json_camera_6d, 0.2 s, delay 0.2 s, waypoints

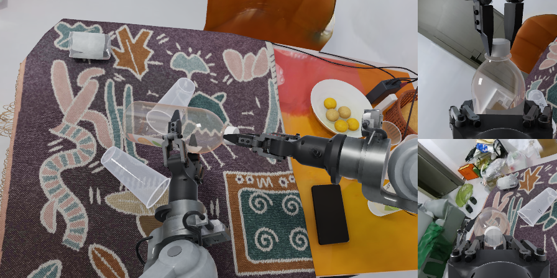R 43 -3 726, -86 -16 48, 49 -3 87, 32. L -45 -26 777, -1 -83 56, 33 53 78, 81. Camera 865, 26 -45 -85
{"right": {"position": [0.043, -0.003, 0.726], "rotation": [0.127, -0.987, -0.101, 0.486, -0.027, 0.873], "gripper": 0.032}, "left": {"position": [-0.045, -0.026, 0.777], "rotation": [0.944, -0.193, -0.269, 0.331, 0.530, 0.781], "gripper": 0.081}}

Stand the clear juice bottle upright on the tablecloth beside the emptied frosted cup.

{"right": {"position": [0.044, -0.006, 0.726], "rotation": [0.423, -0.755, 0.502, 0.278, 0.635, 0.720], "gripper": 0.026}, "left": {"position": [-0.044, -0.027, 0.777], "rotation": [0.940, -0.201, -0.275, 0.340, 0.529, 0.777], "gripper": 0.041}}
